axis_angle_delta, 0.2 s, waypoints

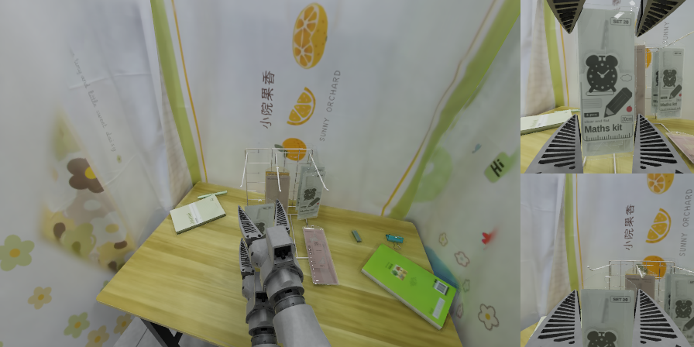R 467 30 263, 97 22 0, 22 -97 1, 97. L 465 30 113, 100 5 0, 5 -100 0, 96. Base. Camera 50 28 673, 82 0 -58, 0 -100 0

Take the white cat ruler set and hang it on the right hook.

right position: -0.1 0.0 0.1; rotation: 0.74 0.04 -0.67 0.6; gripper: 9.3
left rotation: -0.35 -0.78 -0.51 0.2; gripper: 10.6
base: 0.0 0.1 0.0
